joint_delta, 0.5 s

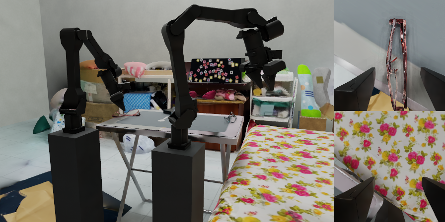R joints -52 80 76 -64 -1 -2, 195 -477 193, 24 -29 -93, -77 -64 0, 57. L joints 5 92 52 -38 22 58, 308 194 45, 23 -36 -91, -82 -57 2, 55. Camera -792 -541 294, 89 40 -20, 41 -91 0

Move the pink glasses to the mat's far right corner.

R500500500500500500501 L487534478558498488494
